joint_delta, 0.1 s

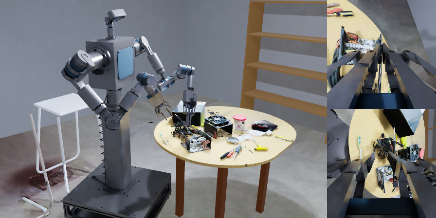R joints 134 -90 -129 -104 39 99 -71, 346 53 163, 28 51 -82, 69 49 54, 36. L joints -120 -85 137 -98 -43 77 -13, 490 8 148, 13 -63 -77, -70 -60 38, 4. Camera 940 -1680 883, -32 88 -34, 94 34 0

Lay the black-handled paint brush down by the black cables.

R483482437470411448528504 L534517497450485512481496
